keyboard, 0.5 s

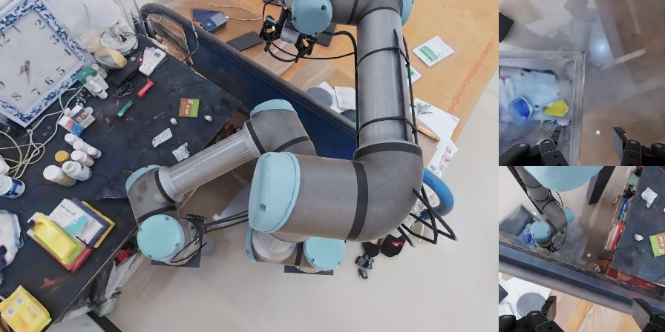R 101 698 563, -13 99 -3, -95 -12 30, 88. L 230 1350 394, 13 99 8, -53 0 85, 62. Camera 1698, 1 95 30, 100 -1 0

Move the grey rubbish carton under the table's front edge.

L> a1 x1
